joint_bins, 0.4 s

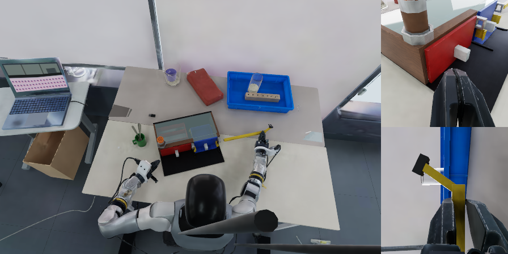R joints -42 -22 -28 60 86 12 15, 449 -302 56, 98 -19 -9, -9 -1 -100, 12. L joints 26 75 -11 -11 -59 -26 -21, 248 203 90, 80 -55 -25, -57 -82 -1, 0. Camera -101 41 1093, 48 2 -88, 7 -100 1

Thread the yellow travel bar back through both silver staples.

128 127 129 128 129 129 127 0 128 128 128 128 128 128 128 0
